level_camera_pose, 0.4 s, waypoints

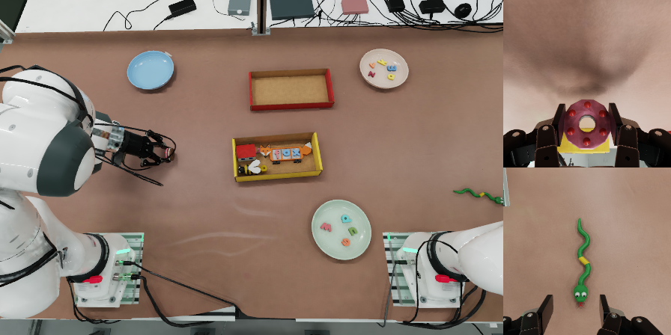R 878 840 185, -45 88 13, 28 -1 96, 56. L -335 907 367, 67 74 0, 1 0 100, 47. Camera 938, -2 94 33, 100 2 0
R720710296455588513528499596056 L416727342567574500501500600047

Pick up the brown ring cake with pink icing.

R719711296455588513528500596056 L416727342567574499502499600013
